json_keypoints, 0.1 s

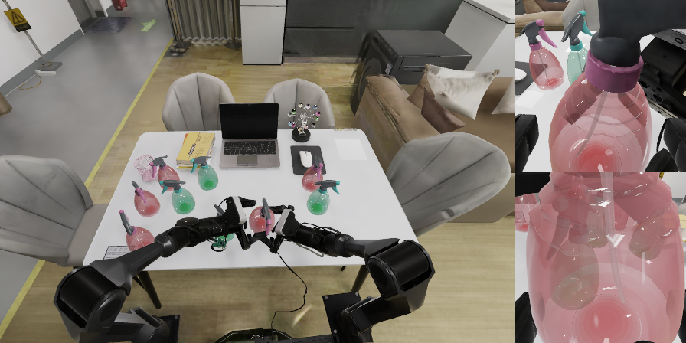R 276 -42 156, 49 84 -24, 87 -46 18, 83. L 264 -20 205, 34 -87 -35, -94 -29 -20, 88. Camera -115 0 864, 66 -3 -75, -5 -100 0
{"right": {"points": [216.8, -142.6, 185.4, 231.2, -18.8, 146.9, 320.5, -66.0, 165.3]}, "left": {"points": [223.2, 84.5, 246.0, 213.6, -36.1, 194.0, 315.2, -4.5, 215.2]}}

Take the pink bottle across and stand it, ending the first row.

{"right": {"points": [216.6, -142.5, 183.4, 239.0, -22.9, 145.0, 313.9, -63.4, 160.0]}, "left": {"points": [208.7, 119.9, 257.4, 199.6, -1.0, 205.6, 302.0, 32.1, 226.1]}}
